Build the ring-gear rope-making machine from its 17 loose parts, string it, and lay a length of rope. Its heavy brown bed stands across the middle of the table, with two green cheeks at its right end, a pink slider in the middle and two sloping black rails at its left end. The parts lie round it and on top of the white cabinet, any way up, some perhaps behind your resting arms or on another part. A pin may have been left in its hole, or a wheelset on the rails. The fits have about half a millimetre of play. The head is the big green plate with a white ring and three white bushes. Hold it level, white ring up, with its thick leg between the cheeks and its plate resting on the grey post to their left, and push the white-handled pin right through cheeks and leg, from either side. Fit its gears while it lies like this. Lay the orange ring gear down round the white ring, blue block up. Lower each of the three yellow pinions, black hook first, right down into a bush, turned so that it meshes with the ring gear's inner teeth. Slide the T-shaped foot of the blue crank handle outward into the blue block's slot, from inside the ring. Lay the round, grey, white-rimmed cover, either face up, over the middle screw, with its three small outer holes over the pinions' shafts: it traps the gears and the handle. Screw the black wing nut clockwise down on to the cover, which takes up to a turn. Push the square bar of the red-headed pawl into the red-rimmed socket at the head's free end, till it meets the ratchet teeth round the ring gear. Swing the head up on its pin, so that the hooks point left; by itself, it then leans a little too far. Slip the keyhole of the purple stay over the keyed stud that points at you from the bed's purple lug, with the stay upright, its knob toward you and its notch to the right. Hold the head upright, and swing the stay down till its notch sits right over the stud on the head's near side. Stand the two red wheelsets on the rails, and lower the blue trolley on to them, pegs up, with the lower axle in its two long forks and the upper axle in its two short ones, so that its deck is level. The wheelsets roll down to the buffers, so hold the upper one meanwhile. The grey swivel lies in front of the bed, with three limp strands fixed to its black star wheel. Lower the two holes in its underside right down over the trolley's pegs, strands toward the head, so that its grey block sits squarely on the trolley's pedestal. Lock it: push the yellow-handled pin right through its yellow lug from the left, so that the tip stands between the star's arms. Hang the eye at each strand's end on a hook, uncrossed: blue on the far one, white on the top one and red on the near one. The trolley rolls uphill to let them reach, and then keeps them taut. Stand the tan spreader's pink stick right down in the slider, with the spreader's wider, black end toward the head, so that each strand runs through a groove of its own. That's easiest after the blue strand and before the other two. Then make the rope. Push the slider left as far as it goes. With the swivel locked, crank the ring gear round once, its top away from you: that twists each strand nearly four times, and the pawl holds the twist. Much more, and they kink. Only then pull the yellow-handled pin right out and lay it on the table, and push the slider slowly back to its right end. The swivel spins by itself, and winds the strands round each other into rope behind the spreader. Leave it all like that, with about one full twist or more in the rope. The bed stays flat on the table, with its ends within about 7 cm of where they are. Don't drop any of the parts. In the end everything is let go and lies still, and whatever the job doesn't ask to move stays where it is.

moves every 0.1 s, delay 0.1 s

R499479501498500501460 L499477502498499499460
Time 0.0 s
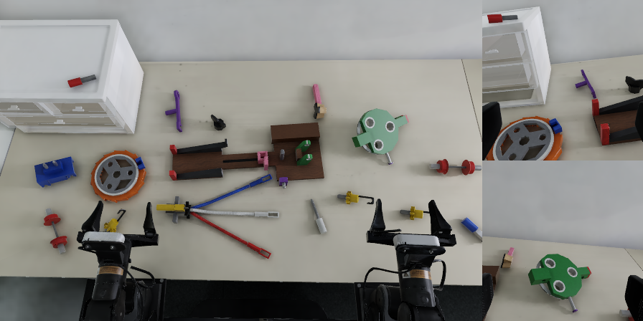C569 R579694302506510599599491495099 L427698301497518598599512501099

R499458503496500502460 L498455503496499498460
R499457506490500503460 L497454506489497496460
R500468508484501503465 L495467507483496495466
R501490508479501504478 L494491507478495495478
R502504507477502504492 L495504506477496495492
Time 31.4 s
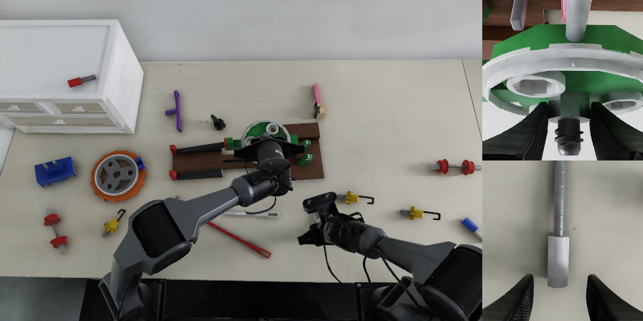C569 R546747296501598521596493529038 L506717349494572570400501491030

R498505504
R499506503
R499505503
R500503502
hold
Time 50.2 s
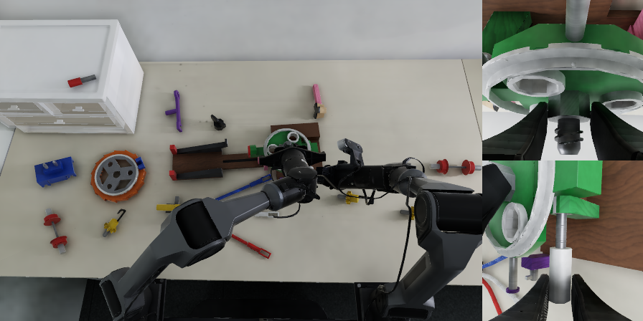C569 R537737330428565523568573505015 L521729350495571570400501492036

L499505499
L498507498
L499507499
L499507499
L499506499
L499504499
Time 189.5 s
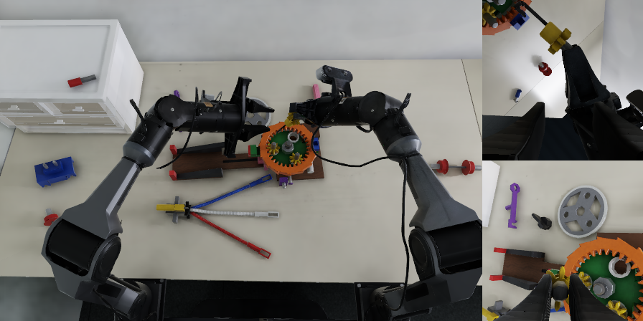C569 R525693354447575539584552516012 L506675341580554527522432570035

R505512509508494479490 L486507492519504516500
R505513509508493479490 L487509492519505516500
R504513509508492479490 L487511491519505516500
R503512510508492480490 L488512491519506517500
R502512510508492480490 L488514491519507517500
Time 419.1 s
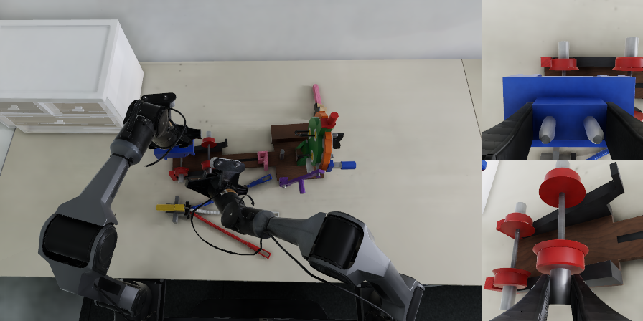C569 R467735332460561568586551505015 L447711345498597524600500507048

hold
R499503500
R498506500500499499490
R497508500
R496511500
R497514499
R498515499
R499513499
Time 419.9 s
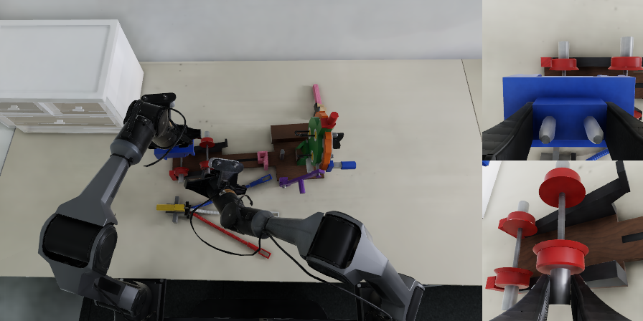C569 R466736332459561568586551506015 L447711345498597524600500507048

R500510500
R500508500
R501507500
R501507500
R501508500
R501506500
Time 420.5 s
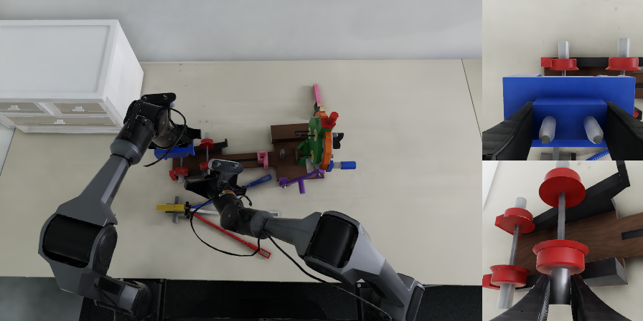C569 R466737332459561568586551506015 L447711345498597524600500507048

R500504500
hold
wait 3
L511507501
L519512501
L520514502
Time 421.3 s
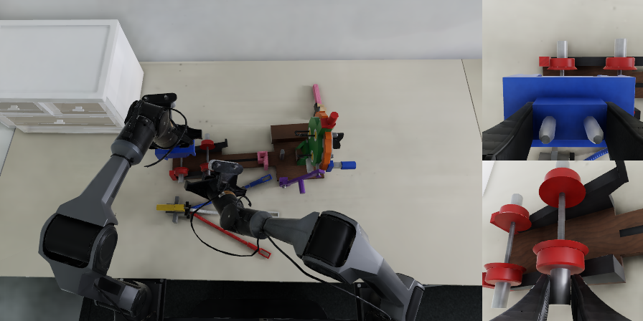C569 R466738332459561568586550506015 L449711344499597524600500507048

L516517503
L511517503501499500490
L509516504
L507514504
L504513503
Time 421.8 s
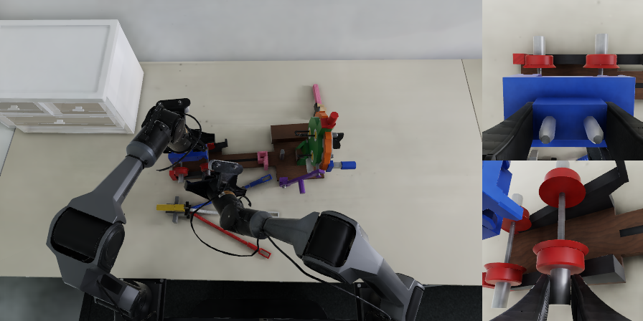C569 R466738332459561568586550506015 L455717344500597525600499507048

L501512503
L500512503
L499513503
L499513503
L499511502
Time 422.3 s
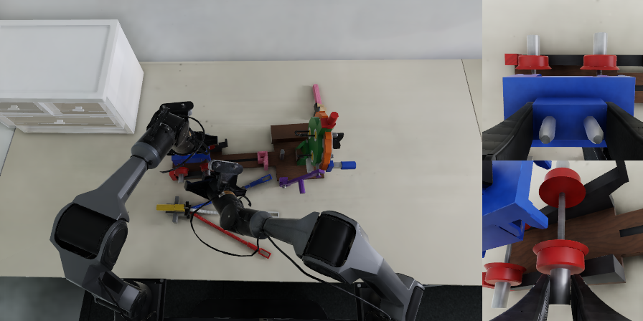C569 R466738332459561568586550506015 L456720344500597525600498508048

L499507502
L499505502
L499504502
L499504502
L499504502
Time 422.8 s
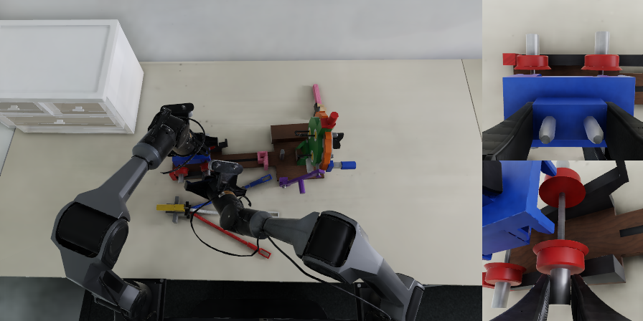C569 R466738332459561568586550506015 L456722344500597525600499508048

L500503502
L500502501
hold
hold
hold
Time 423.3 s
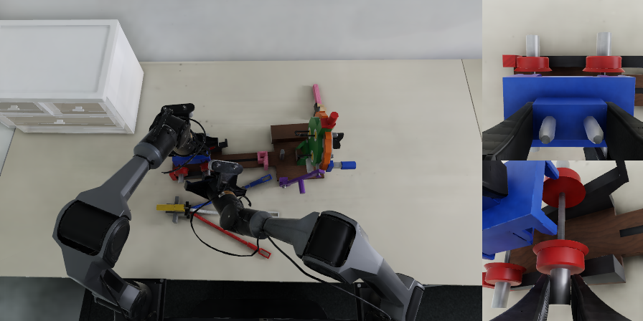C569 R466738332459561568586550506015 L456723345499597525600499507048

L500503500
L500506500
L500507500
L500507500
L500506500
L500506500
L500506499
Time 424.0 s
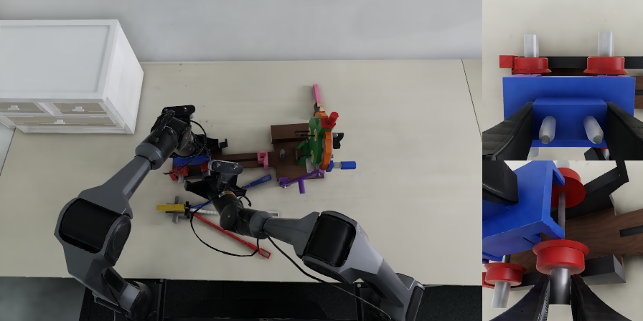C569 R466738332459561568586550506015 L456725345499597525600499507048

L500506499
L500506499
L500506500
L500507500
L500507500
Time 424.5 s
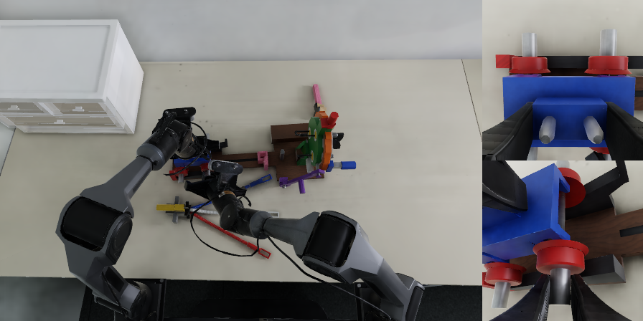C569 R466738332459561568586550506015 L456727345499597525600499507048

L499505500
L499503499
hold
hold
hold
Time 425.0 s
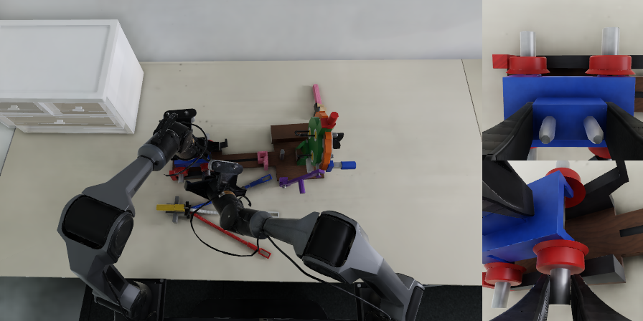C569 R466738332459561568586550506015 L456729345499597525600499507048

hold
L500503500
L500506500
L500507500
L500508500
L500509500
L500508500
L500505500
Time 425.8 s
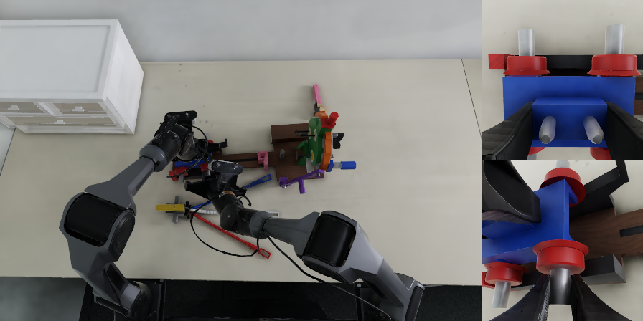C569 R466738332459561568586550506015 L456732345499597525600500507048

L500503500
L500503500
L500503500
L500503500
L500503500
L500503500
L500503500
L500502500
L500502500
L500502500
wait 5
R500500500500500500514 L500502499500500501514
R500500500500500500514 L500501499500500501512
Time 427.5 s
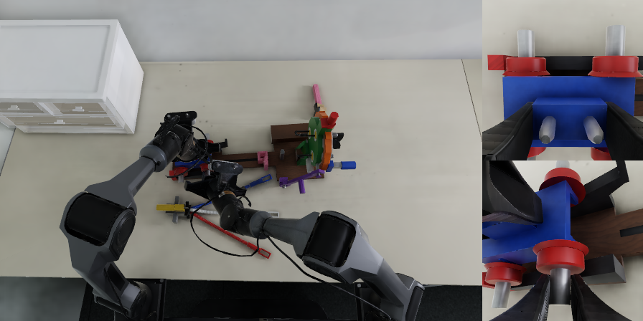C569 R466738332459561568586550506016 L456732345499597526600499507049

R500500500500500500511 L500501499499500500510
L498502495497500501500
L497502494497500502500
L497501494497500502500
L498501495
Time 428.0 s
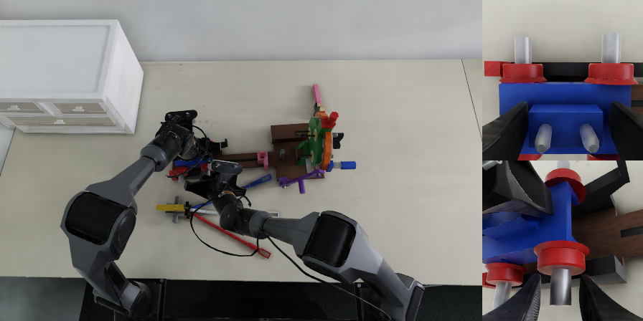C569 R466738332459561568586550506027 L456732346499596527600499508059

L499500497
hold
hold
hold
R506492490
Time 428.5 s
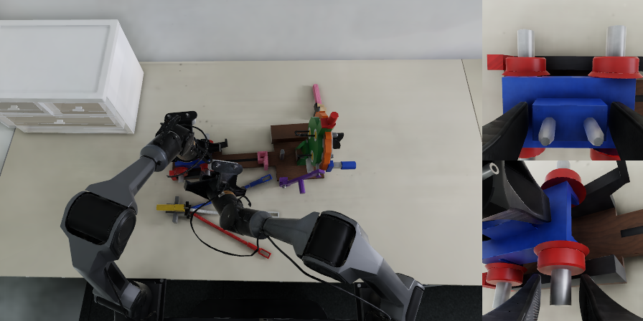C569 R466738332459561568586550506027 L456732345498597525600500508059

R511484481
R511470484499498504500
R506459491499496508500
R503455497498494511500
R504455501497492511500
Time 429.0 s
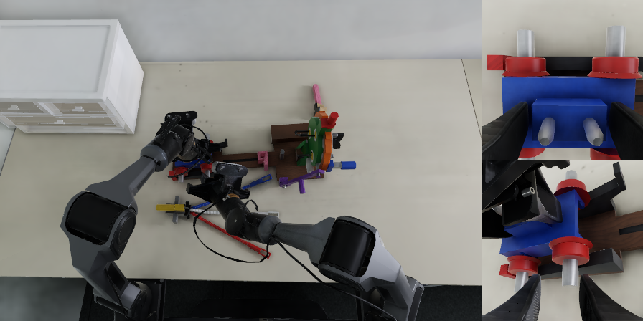C569 R468729328455559567584554508027 L456732345498597526600500508059

R506456503497491511500
R507457504497490510500
R506471501498493507500
R510472499498493505500
R515470497498492504500
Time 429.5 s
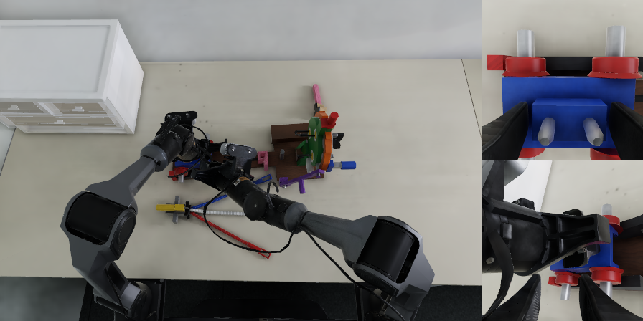C569 R470712330441553561574566515027 L456732345498597526600500508059

R519463497497491505500
R514473498498494504500
R519476495498494501500
R525477493498494500500
R532473492497493499500
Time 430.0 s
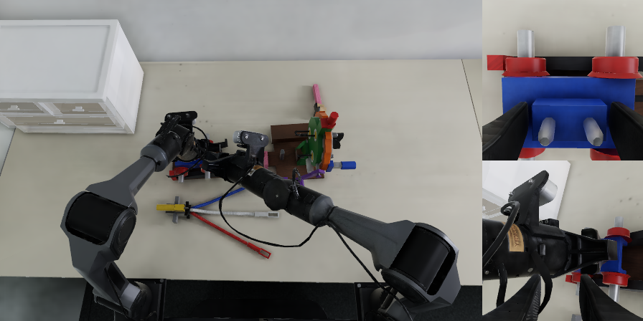C569 R476699330433551554569570520027 L456732345498597526600500508059

R523480494498495500500
R526484492498496497500
R532487490498496495500
R540485489497497494500
R530490492498498495500
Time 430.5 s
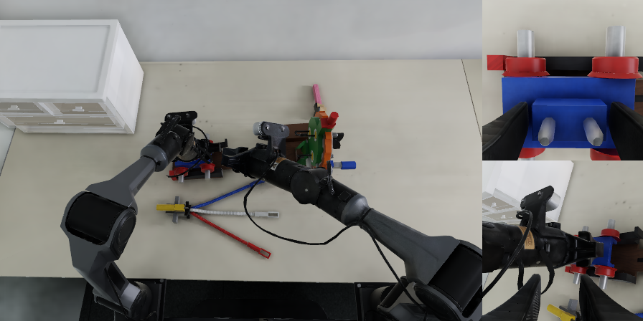C569 R487690328431553550569569523027 L456732345498597526600500508059

R517496494498499498500 L500489497
R508502496 L500479494
R505503497 L500478494
R504502497 L500482490501501499500
R503501497 L499489486501502499500
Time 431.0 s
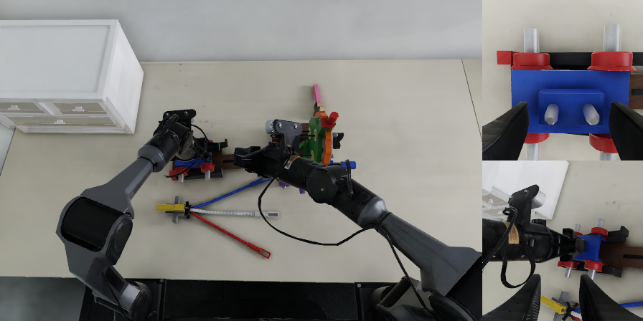C569 R492688327432555548570567524027 L456728344498597525600501508059

R502501498 L499493484
L499496484500502500500
L499497487
L499497488
L499497489500501500500
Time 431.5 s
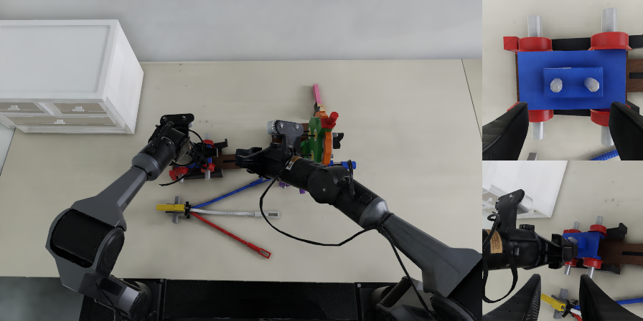C569 R493688326432555548570567523027 L455724339498596526600500505059

L499497489
L498497489500501501500
L498499491
L498500494
L498500496
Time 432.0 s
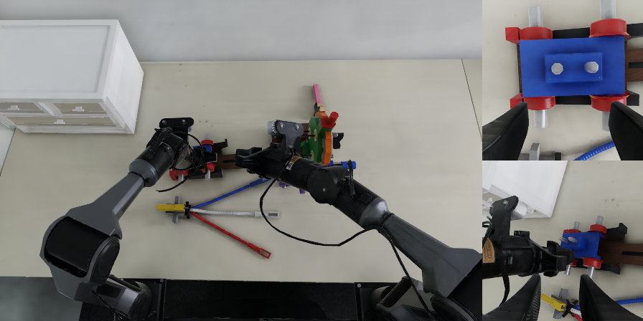C569 R493688326432555548570567524027 L455723336498596527600501503059

L498500497
L499500497
L499501497
L499501497
L499500498
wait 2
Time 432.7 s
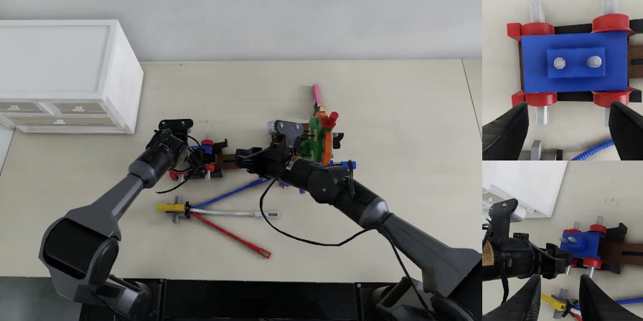C569 R493688326432555548570567524027 L455723335498596527600501503059

L497503486500502501467
L493506471501505502467
L492507464501506502481
L491508464502507501500
L491509465503507501500
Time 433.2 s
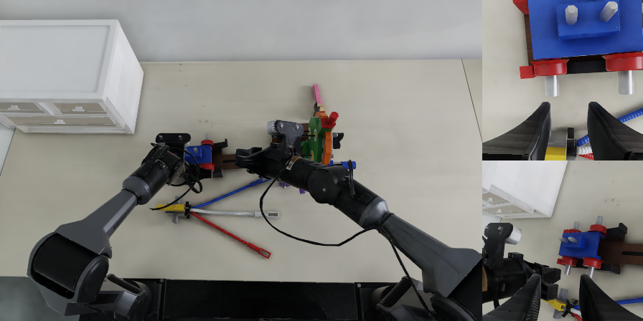C569 R493688326432555548570567524027 L452725325497597526600504499027

L491510466503507501500
L491512466502507501500
L491512469502505500500
L493511473502504500500
L495509479502503499500
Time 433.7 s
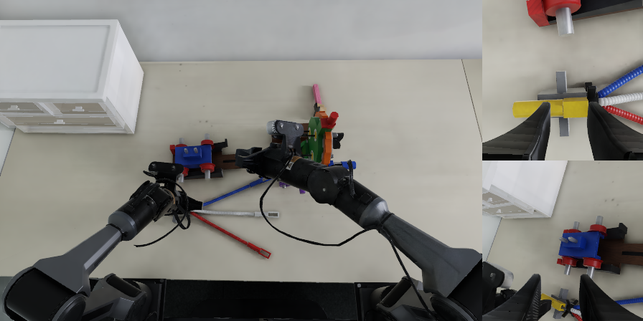C569 R493688326432555548570567524027 L447730309497596527599506490026

L497510486501500498500
L499510490501498497500
L500509493500496496500
L501508495500496496500
L501507496500496496500
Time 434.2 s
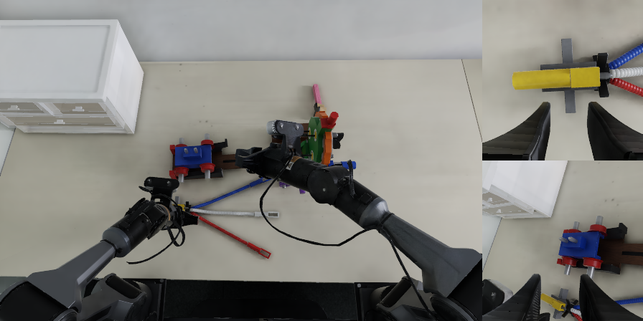C569 R493688326432555548570567524027 L445734303498596527599505491026

L501506496500496496500
L501506496500495496500
L501506496500495496500
L501505498501496496500
L501503500501497497500
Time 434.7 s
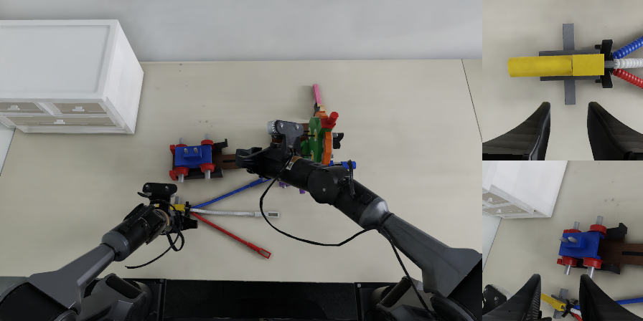C569 R493688326432555548570567524027 L444736300499597526600502494026

L502501502501498498500
L502500502
L502500502
L502500502
L501500502
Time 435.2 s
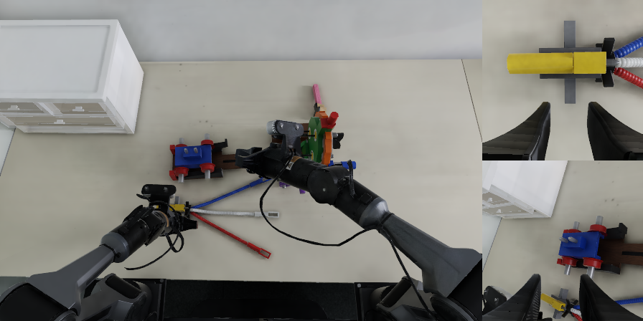C569 R493688326432555548570567524027 L444737300500596526600501496026

hold
hold
hold
hold
L500508502
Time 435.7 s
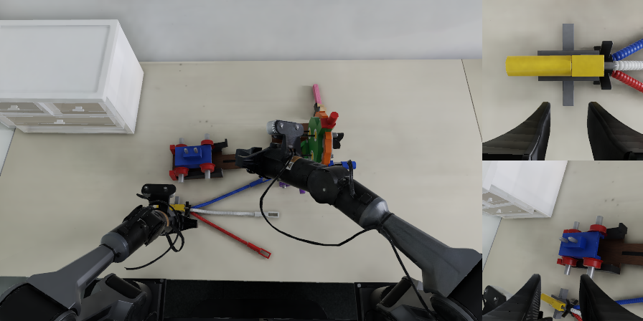C569 R493688326432555548570567524027 L445737300501596527600500497026

L501515504499499500500
L501518505
L500512503
L499510503
L498510502
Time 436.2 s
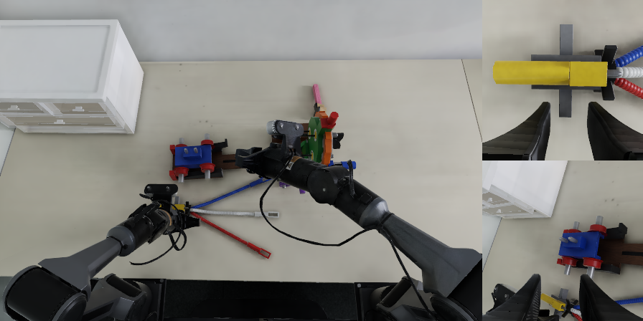C569 R493688326432555548570567524027 L446741302501596526600499498026

L498511502
L499510502
L499508502
L499508501
L499509501
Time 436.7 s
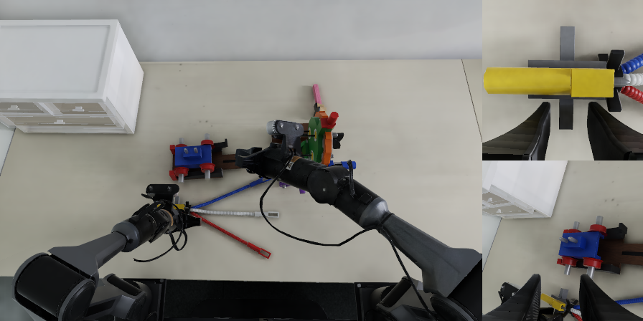C569 R493688326432555548570567524027 L445745303501596526600499498026

L498507501
L498505500
L499502499
L499502499
L499502499
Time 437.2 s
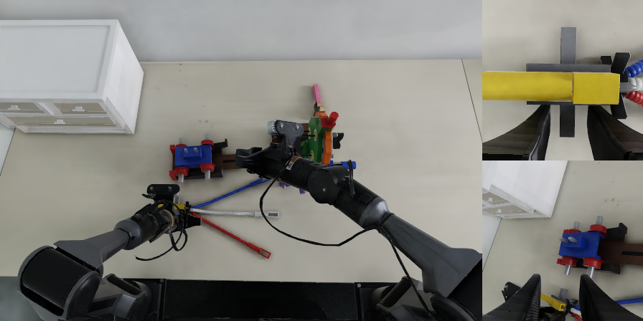C569 R493688326432555548570567524027 L445746303501596527600499499026

L499501499
hold
hold
L499501499500501501474
L499501499500500501474
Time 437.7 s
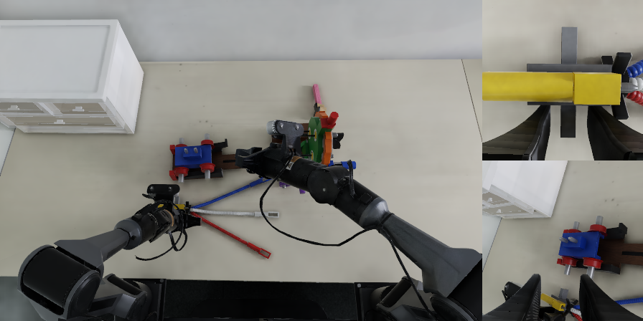C569 R493688326432555548570567524027 L445746303501596527600500498019

L499501499500500500489
L500500499499500500491
L500500499499500500491
L500500499499500500491
hold
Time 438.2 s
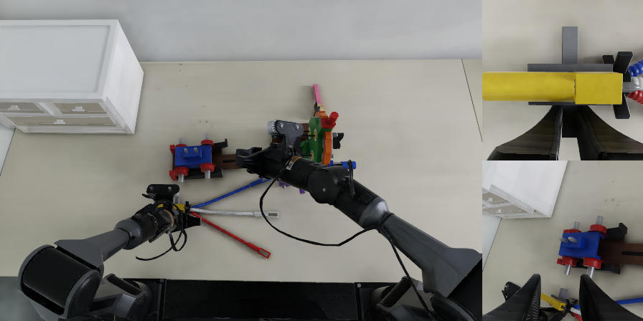C569 R493688326432555548570567524027 L445747303500596527600500498010

hold
hold
hold
hold
hold
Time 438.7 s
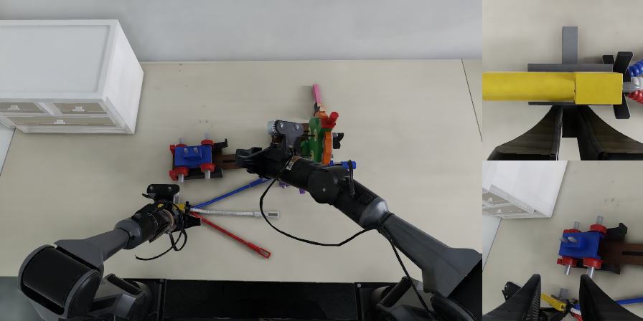C569 R493688326432555548570567524027 L445747303501596526600500498010

hold
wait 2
L501490505
L502479510501499501491
L505470519
L508464528504498499491
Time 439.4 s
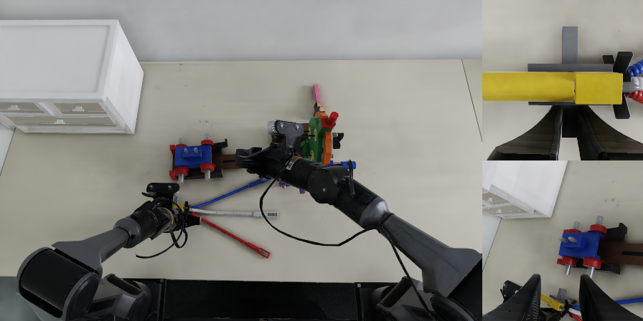C569 R493688326432555548570567524027 L445744303498597523600502499010

L513462531504498498491
L514461531504499498491
L516461529504498498491
L517461528504498498491
L518460527504497499491
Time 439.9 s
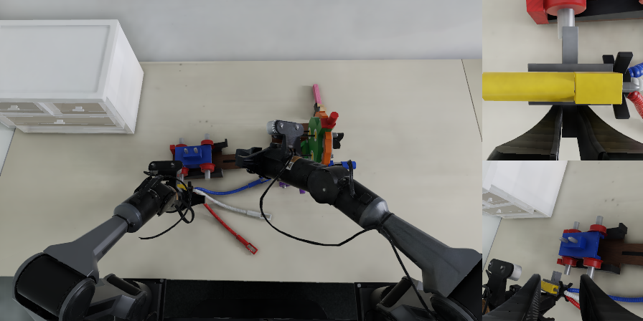C569 R493688326432555548570567524027 L449731313498597524600501502010

L519460525504497499491
L518462526503497499491
L516463527503497499491
L511468533503497498491
L507473536503498498491
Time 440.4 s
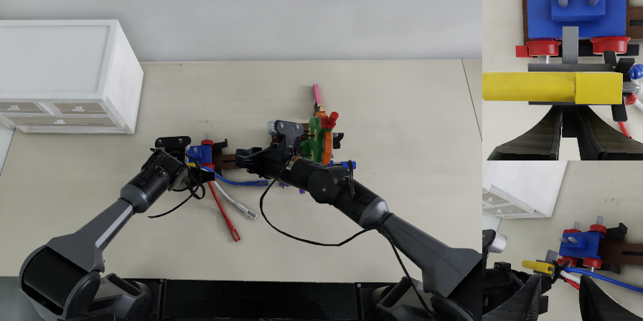C569 R493688326432555548570567524027 L456718323497597525600501506010

L503481529503499499491
L499485528504500499491
L497487527504500499491
L497488527504500499491
L498488524504501499491
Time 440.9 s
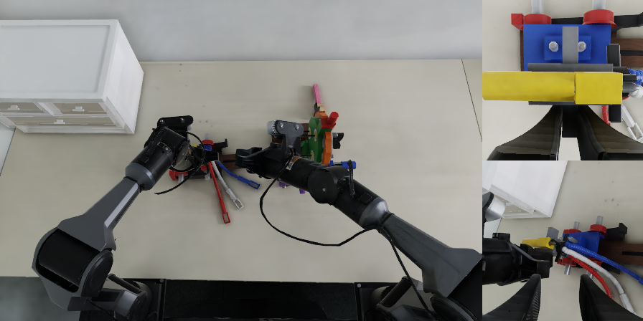C569 R493688326432555548570567524027 L457714333498597524600500508010

L499492518504501499491
L499496513504500499491
L500499510504500499491
L500499510505500499491
L501500511505500499491
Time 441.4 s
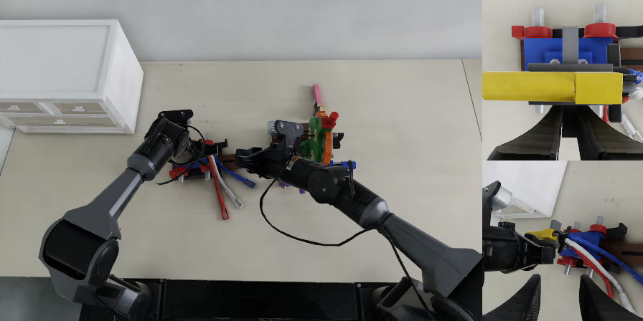C569 R493688326432555548570567524027 L457716336498597523600501507010

L500501510505500499491
L500499510505500499491
L500497509505500499491
L499496508505500499491
L499495507504500499491
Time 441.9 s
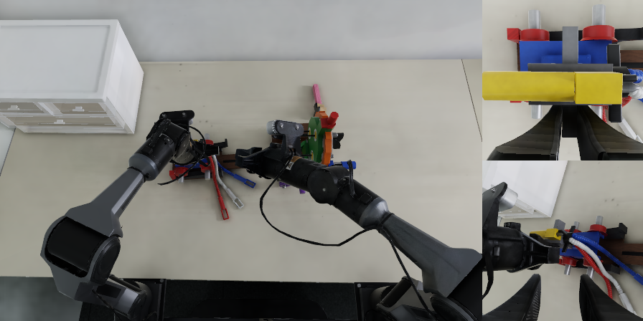C569 R493688326432555548570567524027 L457717337498597524600500507010

L499495507504500500491
L499495507504500500491
L499495506504500500491
L499496505503500500491
L499496504
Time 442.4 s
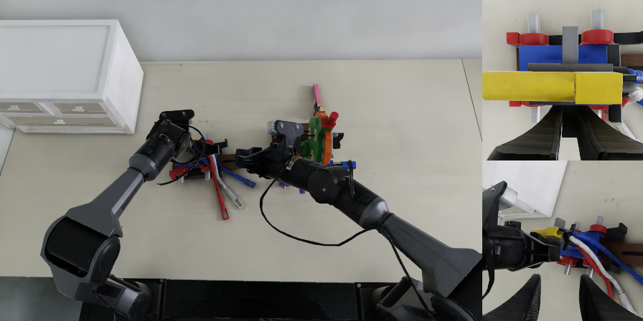C569 R493688326432555548570567524027 L457717338499597526600500507010

L500496502
L500497501
L501497501
L501497501
L501497501
L501498501
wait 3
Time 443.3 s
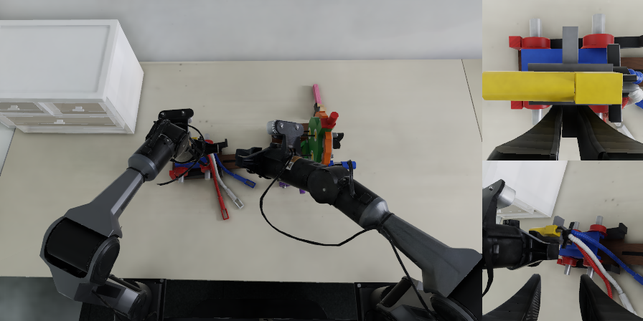C569 R493688326432555548570567524027 L457717339498596527600500507010

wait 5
L499502501
L499504501499499500491
L500506501
L500507501
L499509501
L499510500
L499511500
L498512498
L498512498
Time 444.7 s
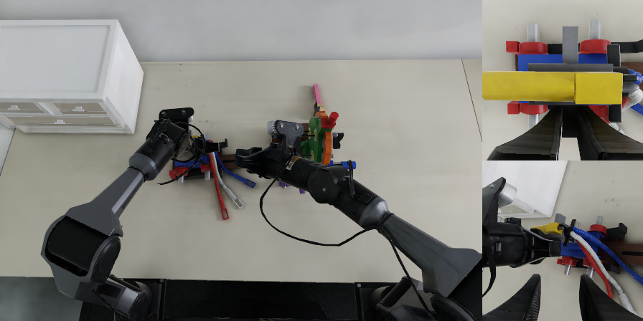C569 R493688326432555548570567524027 L457717340499596528600499507010

L498510497
L498509497
L498509497
L498510497
L498509497
L498509497
L498509497
L498508497
L498508497
L498507497
L498507497
L498507497
L498507497
L498507497
L498507497
L498507497
L498507497
L498507497
L498505497
L498503497
L498501497
L498499497497500500491
L498497497497501500491
L498495496497500500491
L498496496497500500491
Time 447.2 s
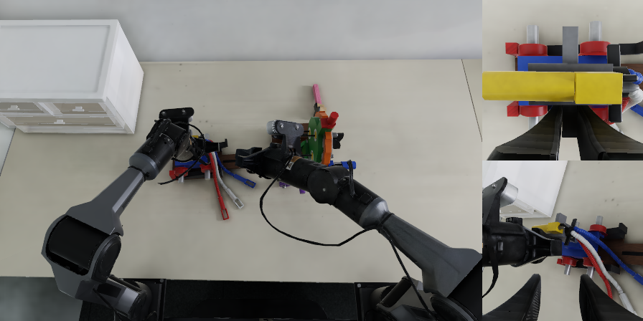C569 R493688326432555548570567524027 L457718340499596528600499507010

L499496497
L499496497
L499496497
L499496497
L499496497
L500496498
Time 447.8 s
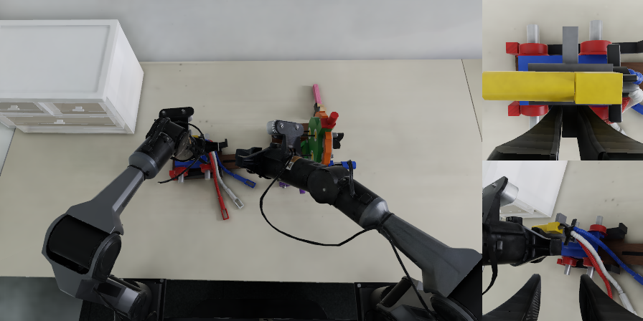C569 R493688326432555548570567524027 L457718340499596527600499507010

L501496499
L503494502
L502495502
L502495502
L502496502
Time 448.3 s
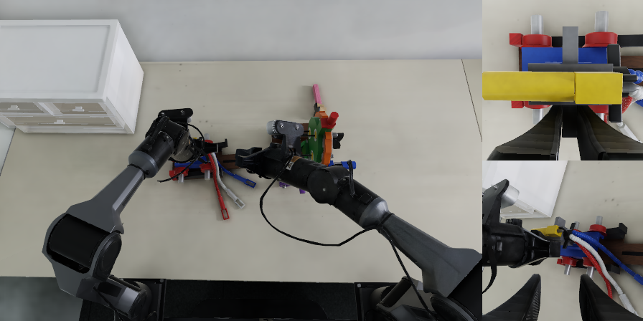C569 R493688326432555548570567524027 L456718339498597524600500508010

L502496502
L501496502
L501496502
L501497502
L501499501
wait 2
